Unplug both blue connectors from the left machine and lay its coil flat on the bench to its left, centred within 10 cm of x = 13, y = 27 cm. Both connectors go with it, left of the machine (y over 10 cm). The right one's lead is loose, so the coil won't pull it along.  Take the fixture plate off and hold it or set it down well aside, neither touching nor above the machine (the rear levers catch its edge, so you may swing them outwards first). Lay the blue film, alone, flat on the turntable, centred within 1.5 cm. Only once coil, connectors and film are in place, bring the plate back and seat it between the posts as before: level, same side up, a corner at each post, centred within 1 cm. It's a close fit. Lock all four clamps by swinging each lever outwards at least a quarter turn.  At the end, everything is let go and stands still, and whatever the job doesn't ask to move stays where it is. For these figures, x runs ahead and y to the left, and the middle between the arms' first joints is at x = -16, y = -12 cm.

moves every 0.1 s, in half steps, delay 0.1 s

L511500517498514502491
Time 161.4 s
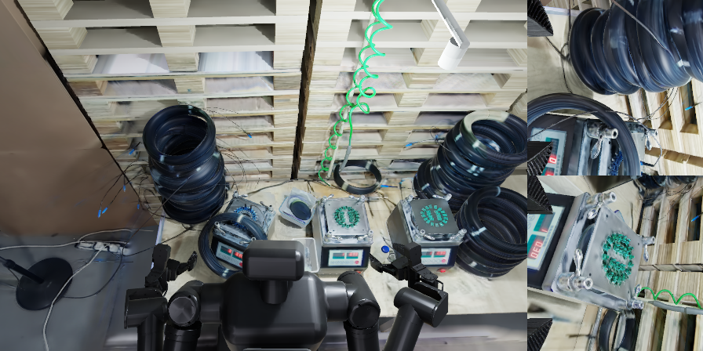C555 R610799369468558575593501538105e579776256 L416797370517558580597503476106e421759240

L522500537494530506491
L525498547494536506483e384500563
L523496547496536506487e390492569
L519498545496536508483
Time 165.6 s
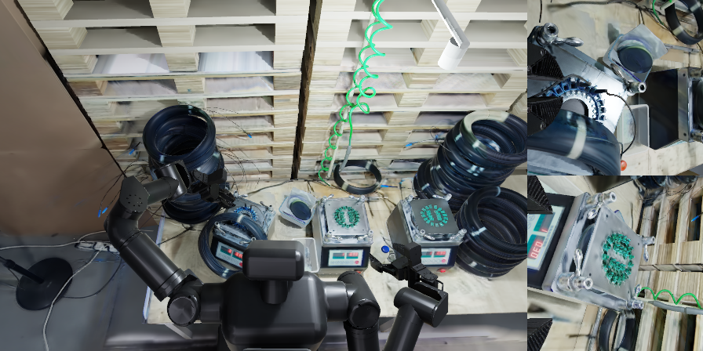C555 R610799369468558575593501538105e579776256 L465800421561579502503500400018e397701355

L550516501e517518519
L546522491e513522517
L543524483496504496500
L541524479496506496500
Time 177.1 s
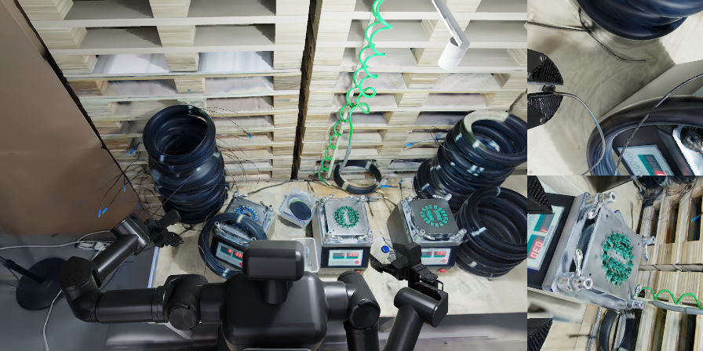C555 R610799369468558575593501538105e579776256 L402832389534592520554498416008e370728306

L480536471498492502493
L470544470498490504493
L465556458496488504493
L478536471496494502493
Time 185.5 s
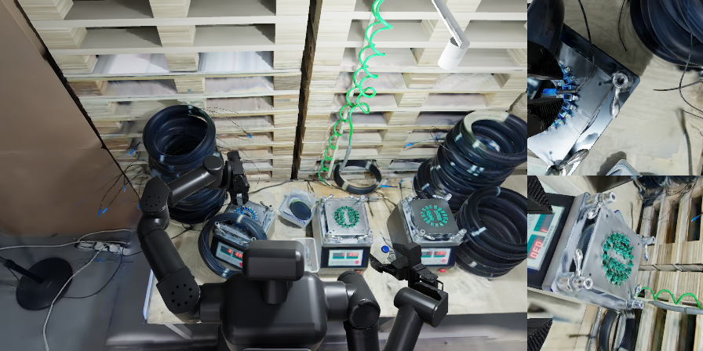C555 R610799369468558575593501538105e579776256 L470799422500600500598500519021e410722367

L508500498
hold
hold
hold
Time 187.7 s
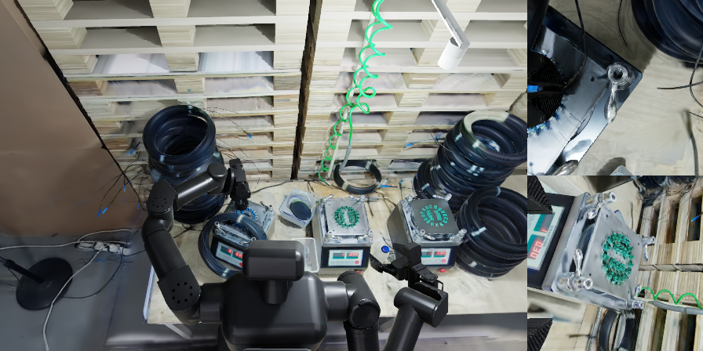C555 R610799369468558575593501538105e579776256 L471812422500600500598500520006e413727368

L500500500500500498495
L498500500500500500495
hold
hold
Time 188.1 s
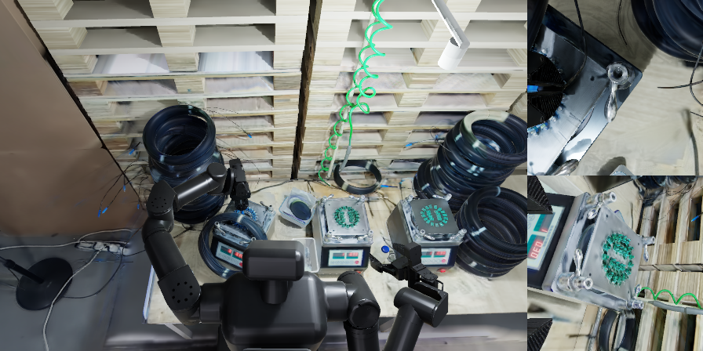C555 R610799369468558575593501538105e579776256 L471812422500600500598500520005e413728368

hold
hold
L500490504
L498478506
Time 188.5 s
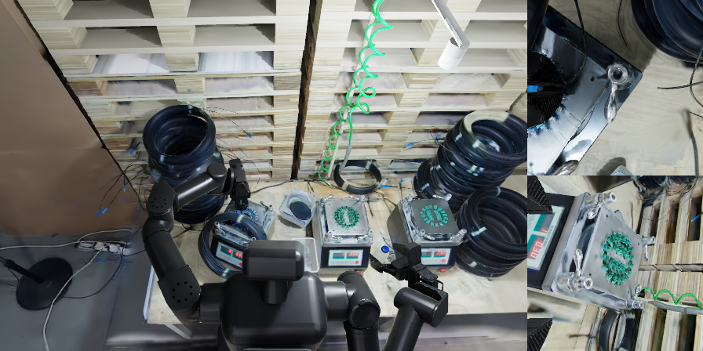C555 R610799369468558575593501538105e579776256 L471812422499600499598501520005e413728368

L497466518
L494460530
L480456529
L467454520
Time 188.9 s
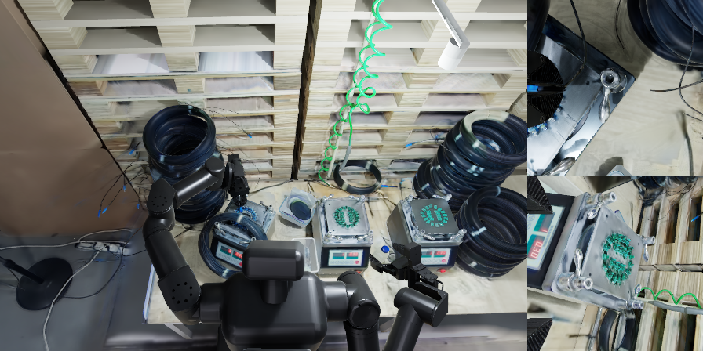C555 R610799369468558575593501538105e579776256 L469805425499600499598501520005e413726368

L477468513
L493486508
L502496502
L502496502
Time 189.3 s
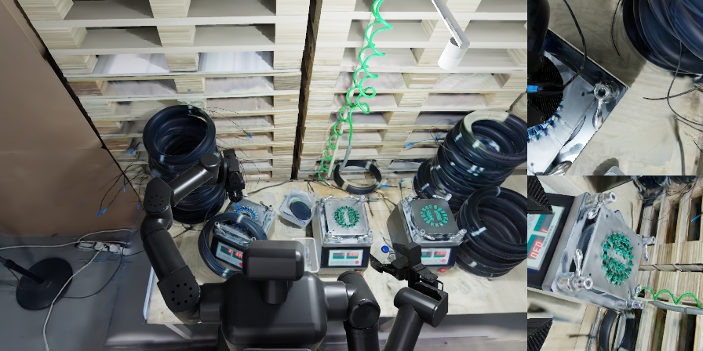C555 R610799369468558575593501538105e579776256 L466802426499600499598501520005e412724368

L502496502
L502496502
L502496500
hold
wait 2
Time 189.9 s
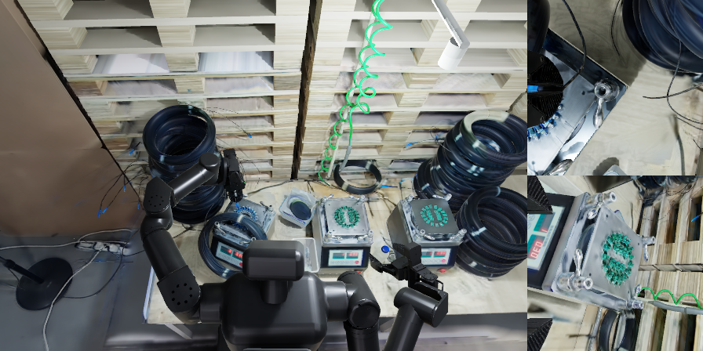C555 R610799369468558575593501538105e579776256 L466801427500600500598500520005e412724368

hold
L470500502500508500496
L440500504500514500496
L420500509502514500496
L450502505500508500496
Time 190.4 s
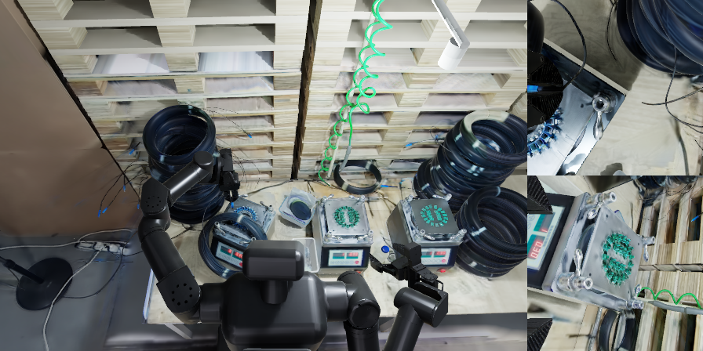C555 R610799369468558575593501538105e579776256 L459801427500600500599500512005e410724367

L452506501500508500496
L440510496500516500496
L420512497500516502496
L452508499500508500496
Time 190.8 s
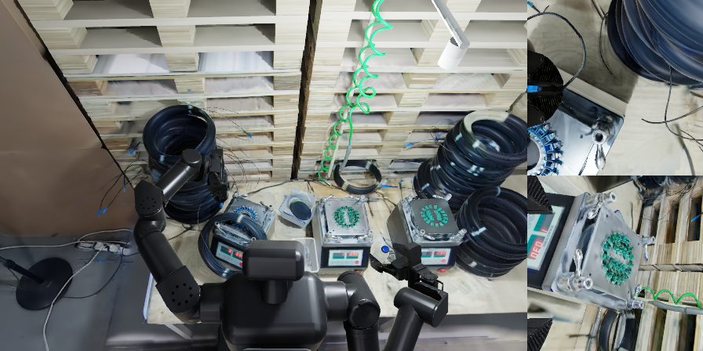C555 R610799369468558575593501538105e579776256 L445803427500600500600500500005e406723365

L465518486500506500496
L458534473498512500495
L446544463498514500496
L468528476498508500495
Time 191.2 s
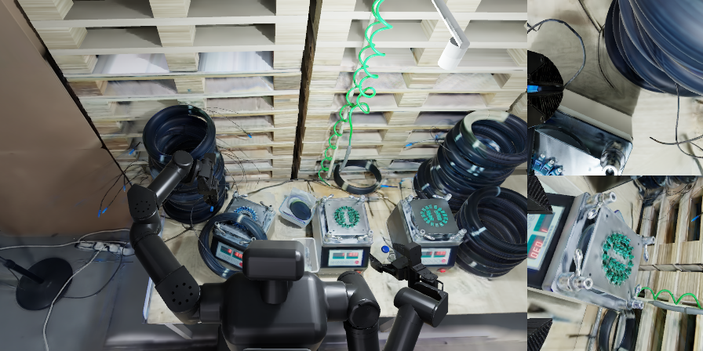C555 R610799369468558575593501538105e579776256 L436808423500600501600500493005e402725362

L474528474498508500496
L468540466500514500496
L455550457498514500496
L474532472498508498496
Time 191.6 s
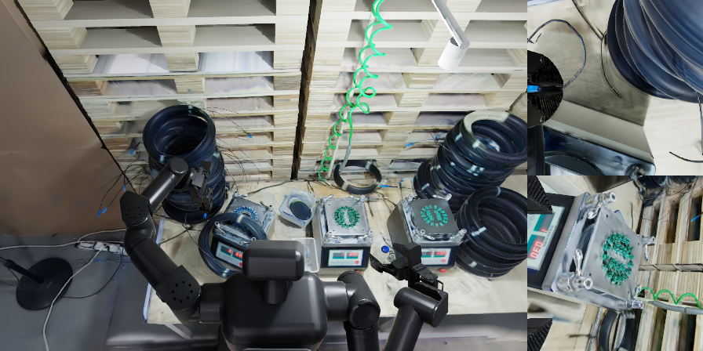C555 R610799369468558575593501538105e579776256 L429815417499600501599501485005e397728358

L476530471498508498496
L468540464500512500495
L455548455498514500496
L476530469498508498496
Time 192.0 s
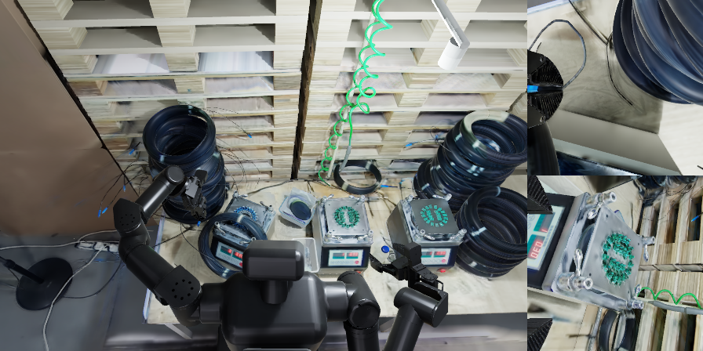C555 R610799369468558575593501538105e579776256 L422822411500600501597500477005e392731353

L478530473498508500496
L470542466500512500496e479500477
L459552454498514500496e472500470
L470532468498510502496
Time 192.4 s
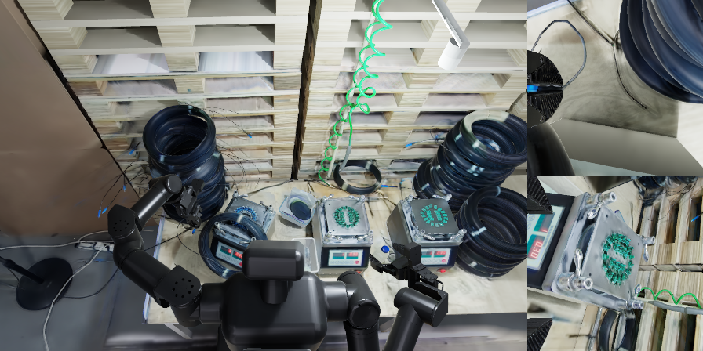C555 R610799369468558575593501538105e579776256 L416829405500600501595500469005e388732348

L480534471498510500496
L476548463498514500496
L467558452498514500496
L482538465498508500496
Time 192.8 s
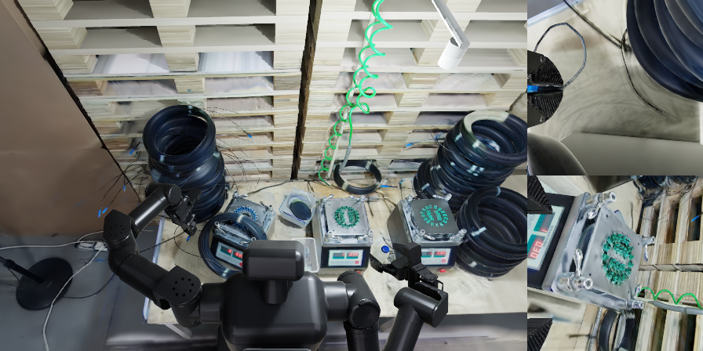C555 R610799369468558575593501538105e579776256 L411837400500600502592500461005e385733344

L484540463496510500496
L482552463498514500496
L473564450496514502496
L484542463496510500496
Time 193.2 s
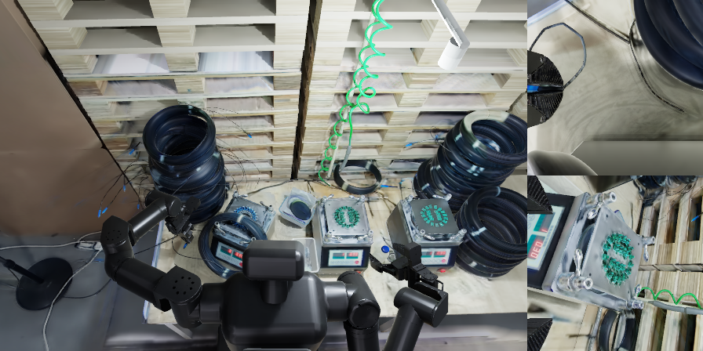C555 R610799369468558575593501538105e579776256 L407846394500600501588501453005e383735340

L486542465498510500496
L480552463500514500496
L475564445496516500496
L484542461496510500496
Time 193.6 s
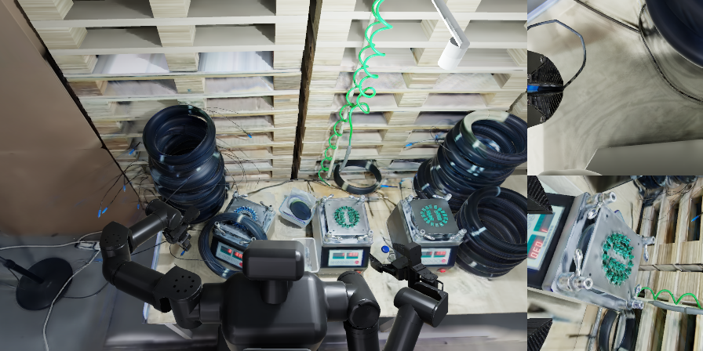C555 R610799369468558575593501538105e579776256 L404854389500600502584501446005e381737337

L486542463496508500496
L482552463498514500496
L475562447496514502496
L480542461496508502496
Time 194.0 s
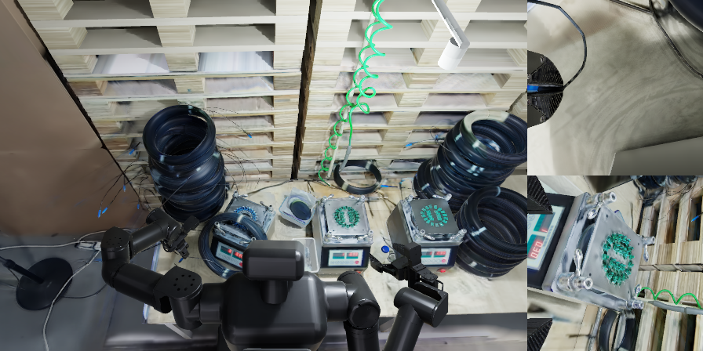C555 R610799369468558575593501538105e579776256 L401865383500600501578501438005e381740335

L489538477
L493540488500502500496
L495542482e508526496
L495530482
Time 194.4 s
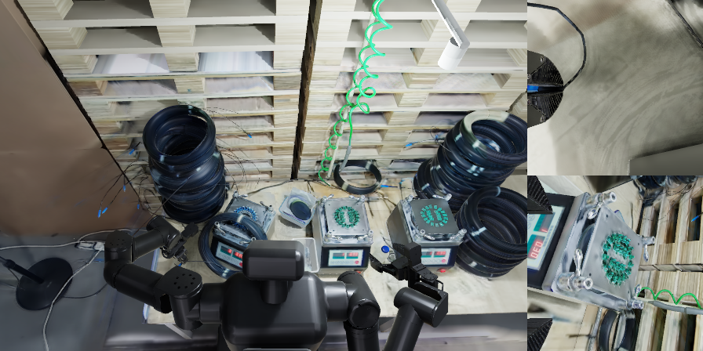C555 R610799369468558575593501538105e579776256 L399872380500600501577501436005e382743334

L499524490
L500522498
L500520496
L498516494
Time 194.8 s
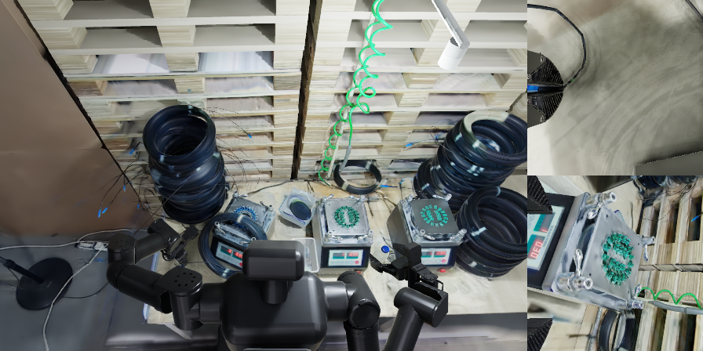C555 R610799369468558575593501538105e579776256 L399875380500600501577501437005e383745334

L498516492
L498516492
L499516490
L500516492
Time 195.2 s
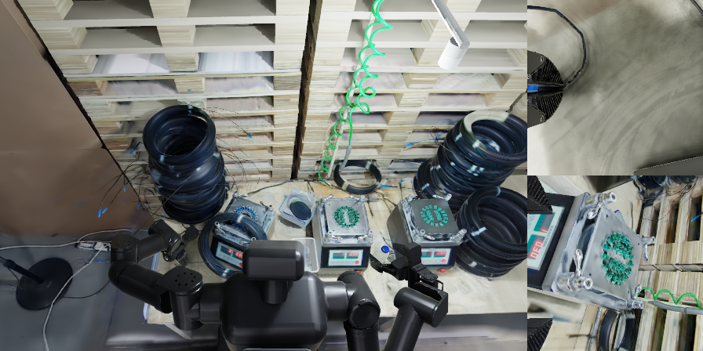C555 R610799369468558575593501538105e579776256 L399878380500600501577501437005e384747335

L498512492
L498508492
L497506490
L497506490498502500522
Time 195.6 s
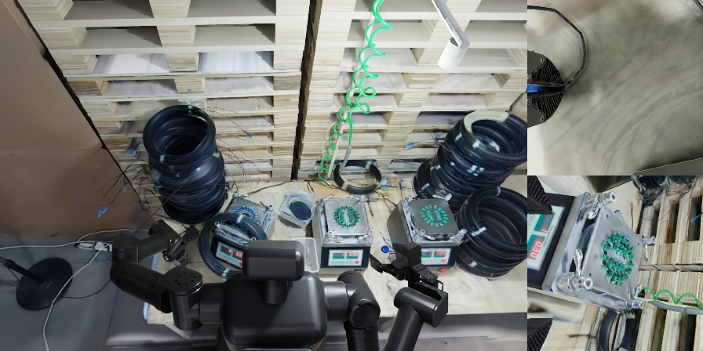C555 R610799369468558575593501538105e579776256 L399878380500600501577500437005e384748335

L497506490498502500522
L497506490498500500517
L500504496498500500507
hold
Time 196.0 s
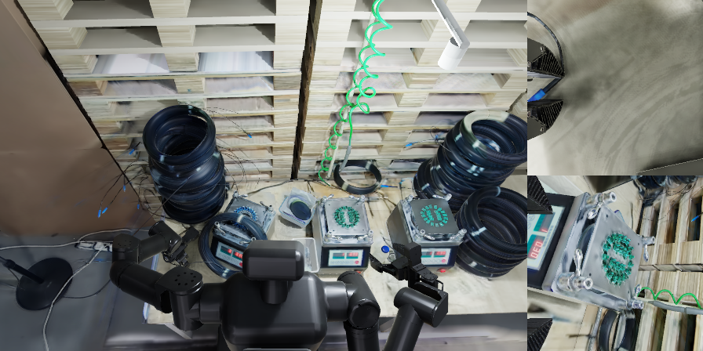C555 R610799369468558575593501538105e579776256 L399879379500600500577500436025e384748335

hold
hold
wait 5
L500452498
L500406500
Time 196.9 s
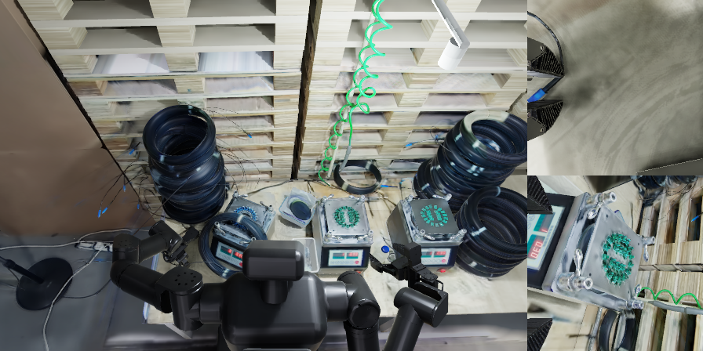C555 R610799369468558575593501538105e579776256 L399876377500600498577499436025e383745334

L503382520504506498500
L512380531506512498500
L521384541506522496500
L527388552507532492500
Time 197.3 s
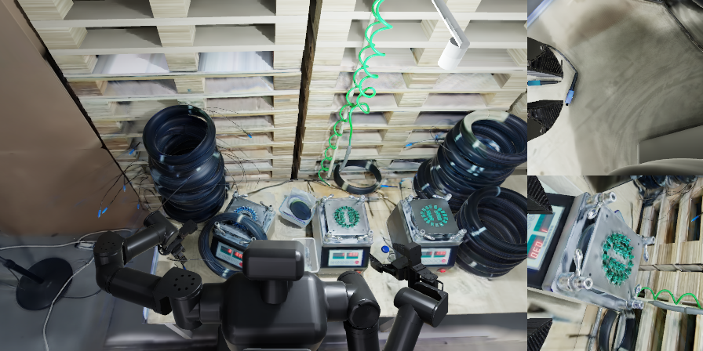C555 R610799369468558575593501538105e579776256 L400853381501600499571499430026e377735329

L529392556507536492500e487472483
L525396553506536494500e489478485
L531398554507538492500
L529396554507538492500
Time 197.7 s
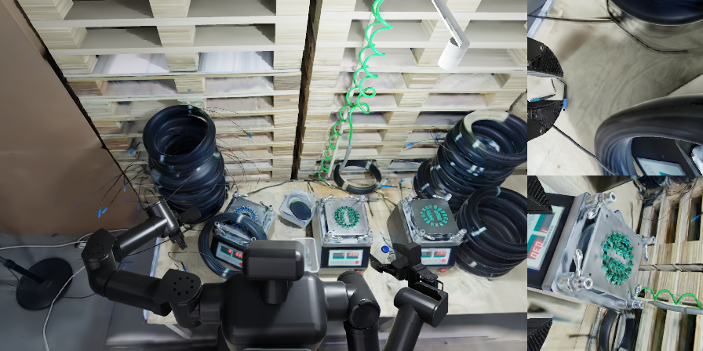C555 R610799369468558575593501538105e579776256 L406832392508600502549498413026e375729327

L533402550505536492500
L539410548508536494500
L549422541508538494507
L560428534505538492507
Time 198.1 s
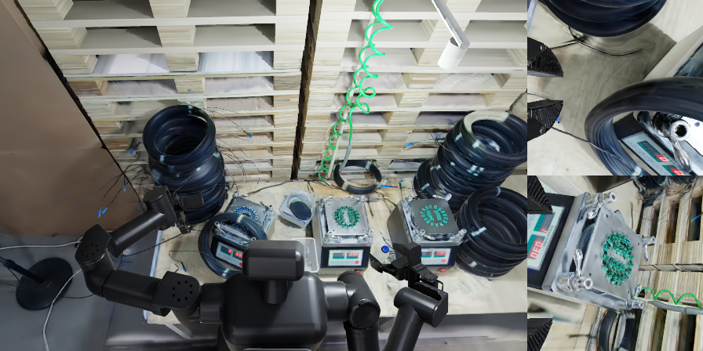C555 R610799369468558575593501538105e579776256 L415814401514599503523499403027e375725328

L562444528506534494513
L560456524506530496510
L551466517504524496507e509508519
L553468517504524496512e511510519
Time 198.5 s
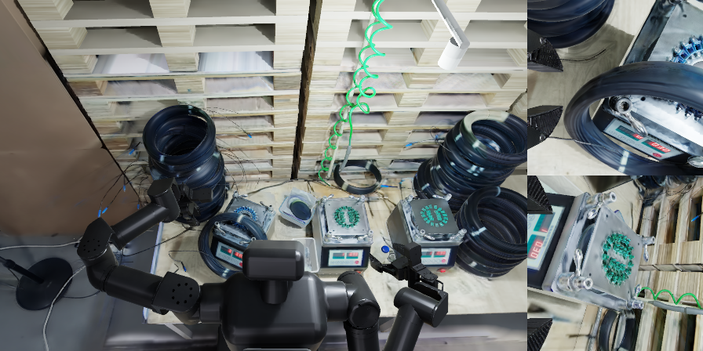C555 R610799369468558575593501538105e579776256 L427804405518598502501502400039e377724332

L563474514504526494511
L561476512504524494507
L557474513504524496512
L557470517504526496510
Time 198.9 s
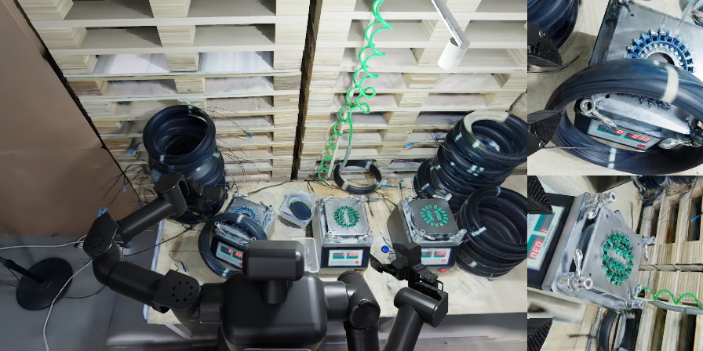C555 R610799369468558575593501538105e579776256 L439800407523597500483504402051e379725337

L555472517504524496507
L531480512504512498500
L525484509502510498510
L527484508502512498510
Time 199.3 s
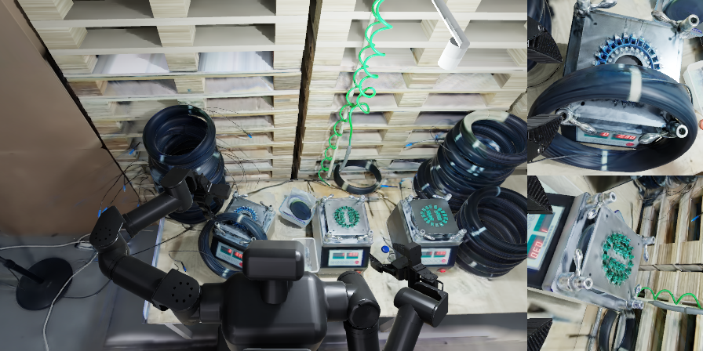C555 R610799369468558575593501538105e579776256 L448797409525597498471506405060e382724342

L527484508504512498508
L520486507502510498500e507510510
L516488507502508498500e507510510
L516492505502506498500
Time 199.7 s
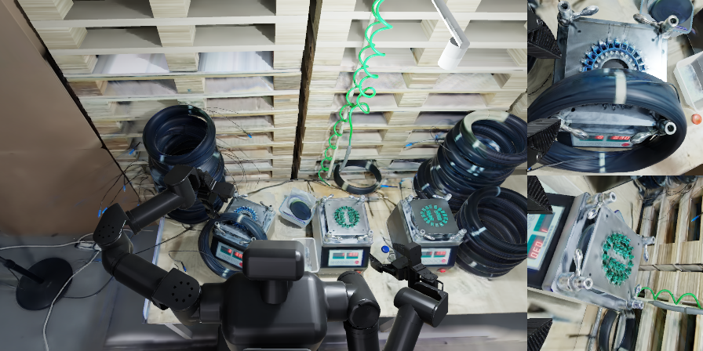C555 R610799369468558575593501538105e579776256 L453794410527596498463508407067e384725344

L510494503
L510492503500504500500
L508492504500506500500
L510492505
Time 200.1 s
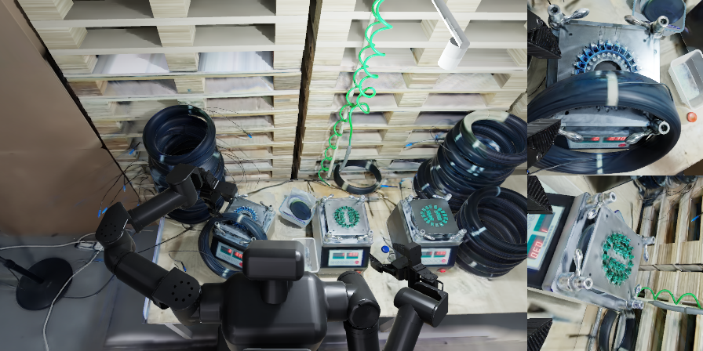C555 R610799369468558575593501538105e579776256 L455794410527596496460508409067e385726345

L506492506502504500500
L504492504
L498494504
L498496502
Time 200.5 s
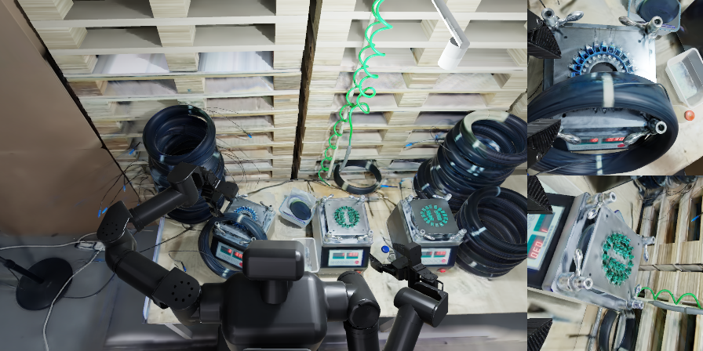C555 R610799369468558575593501538105e579776256 L456793411527596496459508409067e385725346

L498496502
L500496502
L500496502
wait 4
L525510490
L553522481
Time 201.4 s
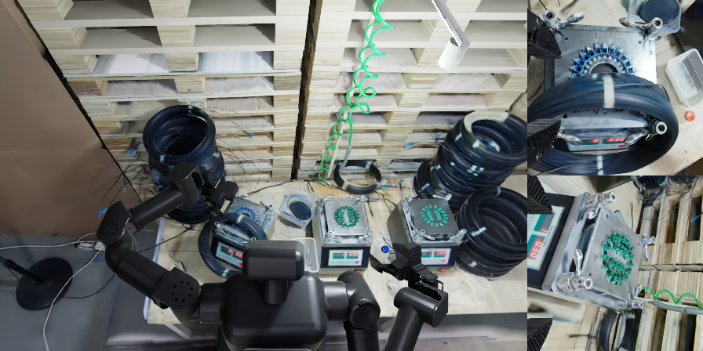C555 R610799369468558575593501538105e579776256 L457793411527596498460509409067e386726347

L557524476
L549534475
L545538479
L541536477
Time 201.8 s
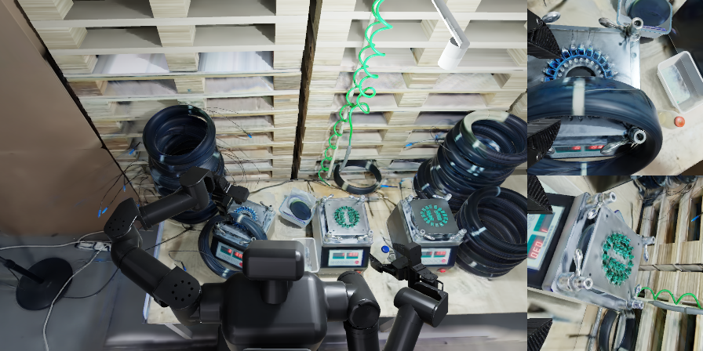C555 R610799369468558575593501538105e579776256 L467797408527596498459510409067e389727350

L525534484
L515534489
L509534489e506524500
L500500500
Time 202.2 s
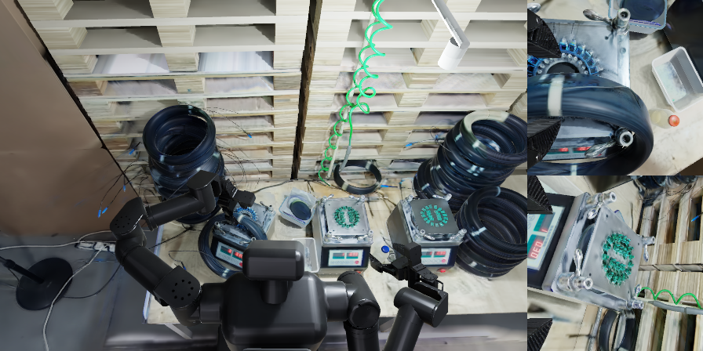C555 R610799369468558575593501538105e579776256 L471800406527596498459510409069e391729352

L500500500500500500500
L500506500
L500504498
L500504498
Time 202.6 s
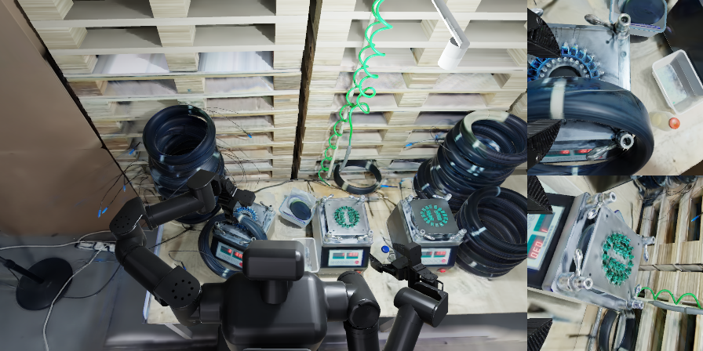C555 R610799369468558575593501538105e579776256 L471799407527596498459510409069e391729352

L500504498
L500502494498500500509
L501500490498500500509
L501498488498500500507
L501496486
L499496488
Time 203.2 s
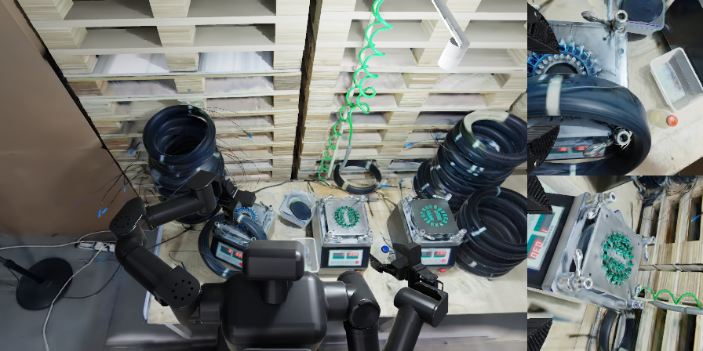C555 R610799369468558575593501538105e579776256 L472799405527596497459509409077e391729352

L500496494
L498496498
hold
hold
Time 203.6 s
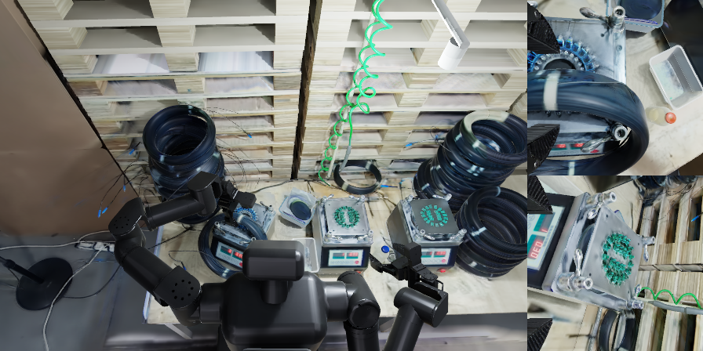C555 R610799369468558575593501538105e579776256 L472799404527596497459509409077e391729352

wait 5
L502518502
L504530502
L504530498
L506526496
L504526498
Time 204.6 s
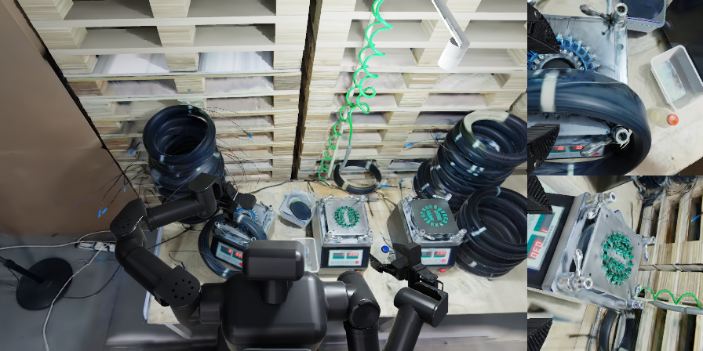C555 R610799369468558575593501538105e579776256 L472803404527596498459509409077e391730352

L504526498
L504522498
L504518498
L502518498
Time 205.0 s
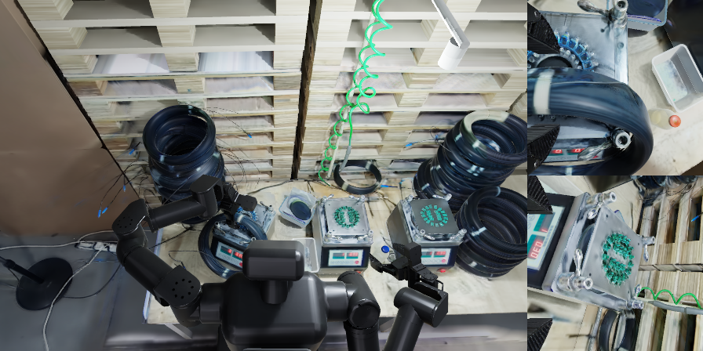C555 R610799369468558575593501538105e579776256 L473806404527596498459509409077e392731352

L502518498
L502518498
L502516498
L502512498498500500460
